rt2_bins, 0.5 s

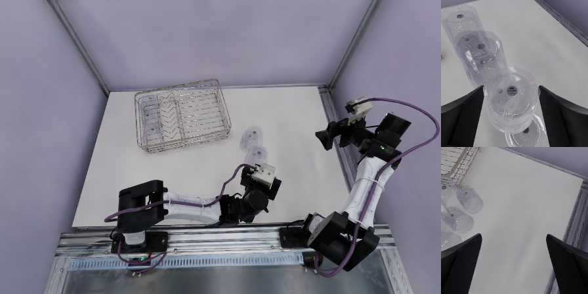R 298 -365 279, 85 40 -34, 43 -90 0, 90. L 186 -149 169, 87 -47 -17, -47 -88 1, 72. Camera -156 -6 947, 51 1 -86, -3 -100 -2

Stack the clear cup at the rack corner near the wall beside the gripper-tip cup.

0 128 128 128 128 128 128 0 128 127 129 127 128 127 0
